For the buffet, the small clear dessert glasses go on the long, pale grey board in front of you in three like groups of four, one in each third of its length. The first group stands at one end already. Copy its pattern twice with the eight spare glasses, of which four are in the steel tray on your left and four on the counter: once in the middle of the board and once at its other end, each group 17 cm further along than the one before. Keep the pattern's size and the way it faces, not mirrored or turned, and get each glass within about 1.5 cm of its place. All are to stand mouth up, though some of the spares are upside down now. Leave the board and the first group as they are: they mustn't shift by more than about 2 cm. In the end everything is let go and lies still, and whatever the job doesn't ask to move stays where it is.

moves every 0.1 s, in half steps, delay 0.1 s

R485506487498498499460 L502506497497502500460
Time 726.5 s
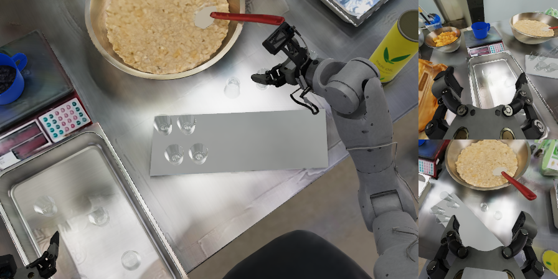C573 R537739376438557553566502575121e607750287 L407731270474525593597503526121e476760176

R470510476498496496460 L505512493494506501460
R453516462496492495467e515494503 L507516490492508501467
R447518457496492495486e521490505 L505520489492508501486
R450518457499490492500 L507522490492510501500
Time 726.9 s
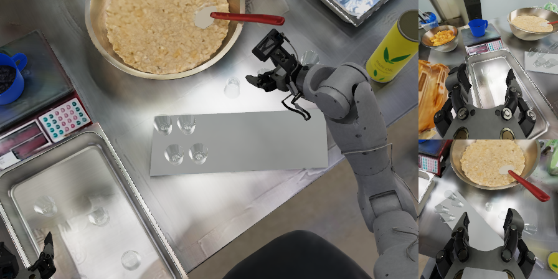C573 R531741371437560550564502577079e607750287 L408732269478528594598504522079e474760174

R446518455497490493500 L506524487490510500500
R446516455496492495500 L506522487489508502500
R442518454496492495500e505490511 L506522487489508502500
R444516455498490496500e510484517 L508522489490510500500e476486458
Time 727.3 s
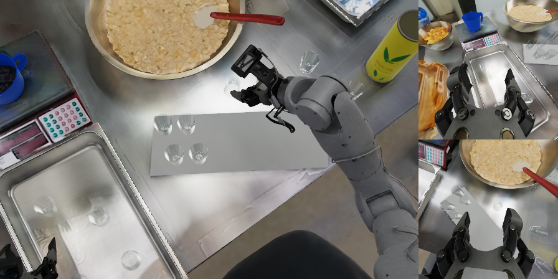C573 R520745362437564545560502580076e606749287 L410736267484533593599507515077e472759170

R450518457500490493500 L508522489490510500500e472482453
R448516456497492493500 L508524489489510502500
R443516452496490495500 L508522489490510503500
R442514454496490495500e489486519 L508522489490508503500
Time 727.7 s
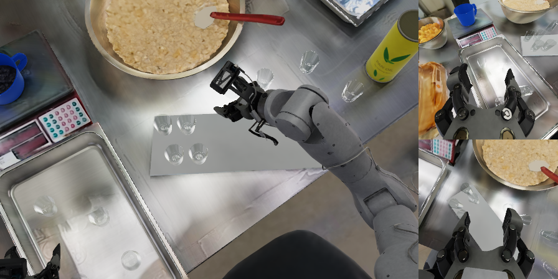C573 R510748354438567540555501584076e605748290 L412740265490539591599508508077e467756164

R444518455496492495500e491480523 L508522489490508500500e478480462
R448518459499492492500 L508522489490510500500e471476458
R448518459497492493500 L506526487489510502500
R444516455496490495500 L508524489489510502500
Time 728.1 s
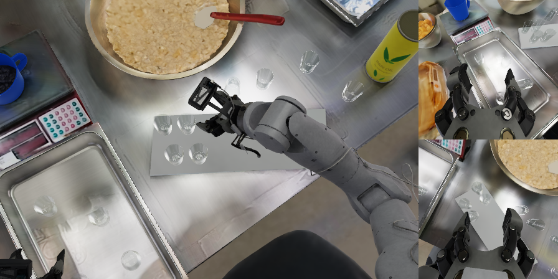C573 R499752345438570535550501586076e601746293 L413744262495545589600510501077e464753158

R444518455496490495500e476486517 L510522490490510500500
R444518455496492495500e477480523 L508522489490510500500e476476468
R448516459497492493500 L508524489489510502500e475472465
R447516457497492493500 L509524487489510502500
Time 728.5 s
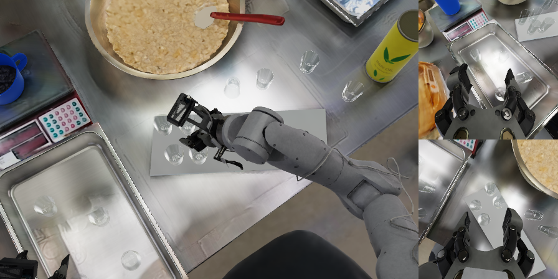C573 R489756336439574530545501589076e595744295 L415747261501550586599511493077e460750154

R445516453496490495500 L511522488490510500500
R443518452496490495500e462484512 L508522489490508500500
R445518456496492495500e464480516 L508522489490508503500e479474475
R447516457499492494500 L508522489490510503500e476470471
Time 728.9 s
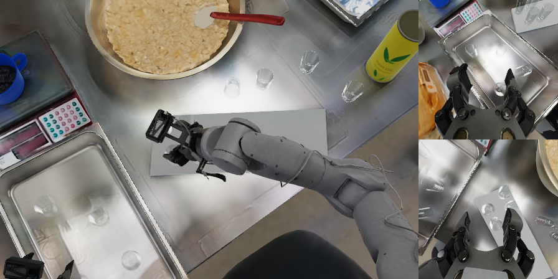C573 R478759327440577524540502592076e587742296 L417751259505555583598511486077e457746150

R445516456499492494500 L508526486489510502500
R443516452496490495500 L509524487490510500500
R445518453495490494500e452480505 L509522487490510500500
R445518453496492495500e454476506 L508522489489510502500e475468480
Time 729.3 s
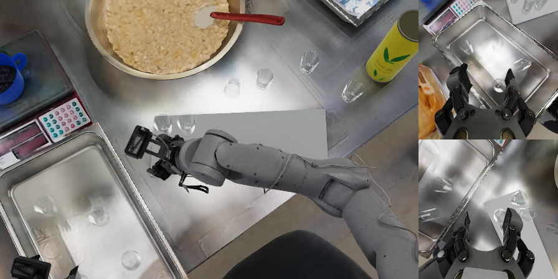C573 R468763318442579519535503594076e578740296 L418755256510561579597511479077e453741146

R446516459499492494500 L508522489489510502500e473464479
R445516456497492493500 L508524486489510502500
R444516455496492495500 L509522487490510500500
R443516452496490495500 L508522489490508500500
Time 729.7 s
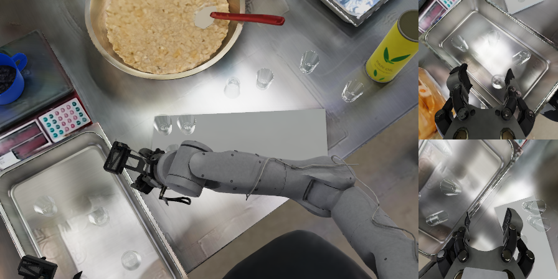C573 R457767310445582515530503595076e568737296 L420759254515566574595511471077e449736144

R445516453496490495500e446476489 L508522489490508500500e477466484
R445516453496492495500e446472489 L509522487490510500500e474460482
R445516456499492494500 L509524484489510502500
R445516453497492493500 L509524487489510502500
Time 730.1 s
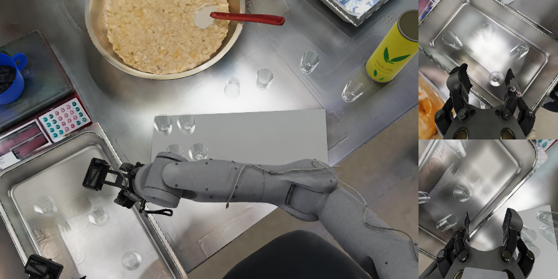C573 R447770301447584509524505597076e558733293 L422762252519571568593510465077e445731142

R444516451496492495500 L509522487489510502500
R450516457496492495500 L505520489492508501500e477464491
R458516463496494495500 L506516492494508501500e477460491
R465512470498496496500 L504518488492506501500
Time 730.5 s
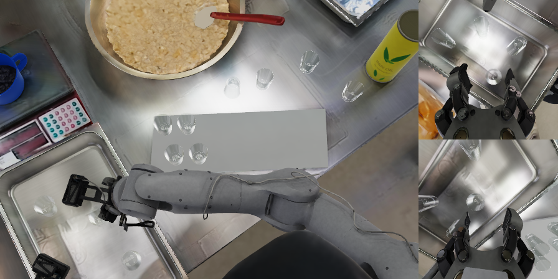C573 R437774293450586505520506598076e548729287 L423766251522574563591509458077e442727141

R478506482 L503512492494504501500
R486508488e487484498 L503518492494504501500
R487512491498498499500e490484500 L504522491494506501500e482472497
R487514494 L503522492494506501500e480464498
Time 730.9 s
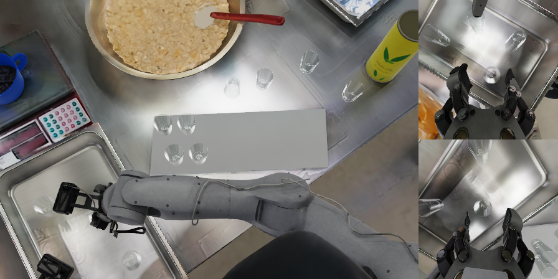C573 R432776289451587502518507598076e543726284 L424769249524577560589508455076e440723141

R490510493 L501522488492504501500
R491508491500498500500 L501520491494504501500
R491508491 L502516494494504501500
R491510491498498499500 L502514494e482468502
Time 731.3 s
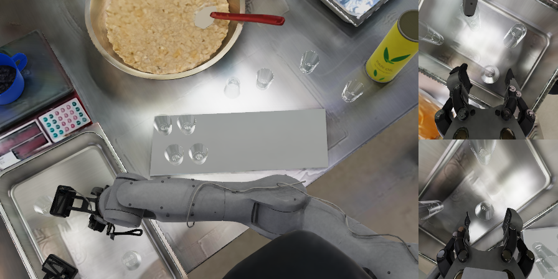C573 R430778288451587502517507598076e541725283 L425773248525579556587506452076e437719140

R491510491 L502514494497504500500e480460501
R493506495 L500516490494504501500
R497502498 L499510494
Re498490506
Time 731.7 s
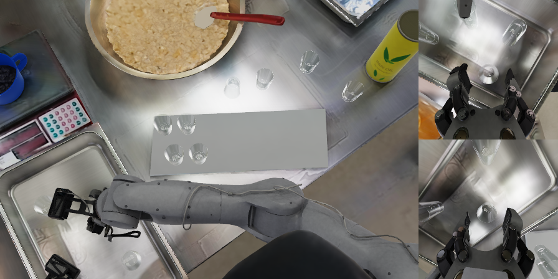C573 R429779287452588501516508598076e539724281 L425775247526580554586506450076e434714141

Re498490506
R501500506
R501500506
hold
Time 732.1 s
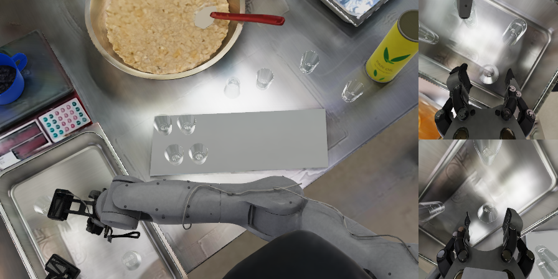C573 R429779286452587501516508598076e539723282 L425775247526580554586505450076e434714141

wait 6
R500514497 L501514498
R501526496 L500526497
R502532494 L502528497
R502526494 L501522498e492482501
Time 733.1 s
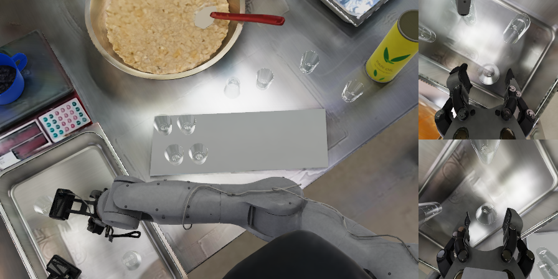C573 R429782287451587501516508598076e539724281 L425778246526580553586506450076e434715141

R502520494 L503518500e486472502
R501516496 L500520493
R501516496 L502518494
R501516496 L500514497e490484503
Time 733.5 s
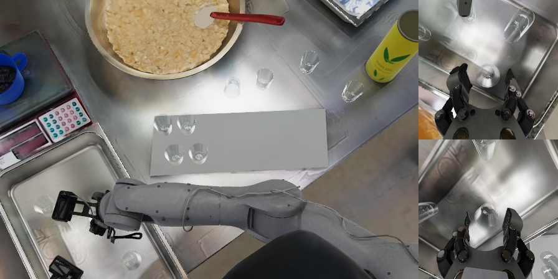C573 R429786286451587501516508598076e539725280 L425781246526580554586506450076e433712141

R501516496 L500514500e489478505
R501510496 L501512496
R501506496 L502506497
Re498492503
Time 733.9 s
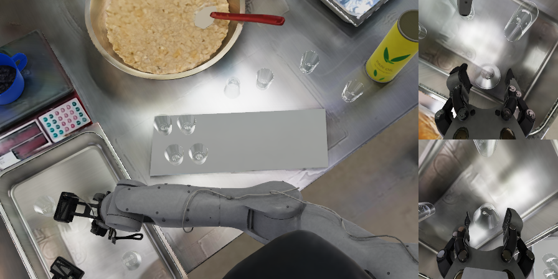C573 R429788286452587501516508598076e539726280 L425784246526580554586505450076e432710142

Re498492503
R499498504
hold
hold
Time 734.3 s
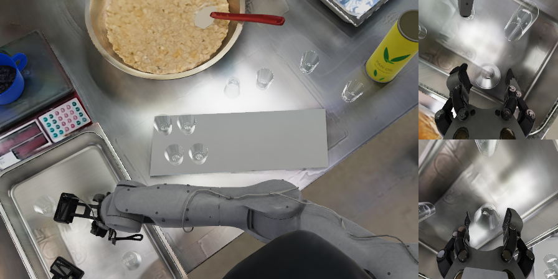C573 R429788286452587501516508598076e539725280 L425784246526580554586505450076e432710142

hold
R500500497501500498460 L500500500500500500460
R500500500501500498460 L500500500500500500460
R500500500500500500460 L500500500500500500460
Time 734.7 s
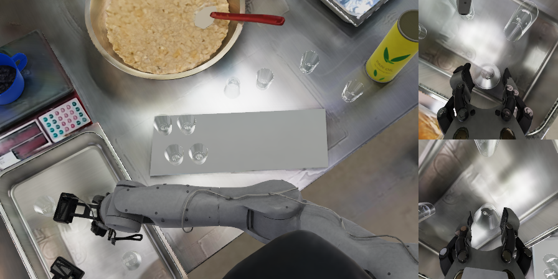C573 R429788286452588501516508598059e539725280 L425784246526580554586505450059e432710142

R500500500500500500460 L500500500500500500460
R500500500500500500460 L500500500500500500460
R501500498500500500460 L500500500500500500460
hold
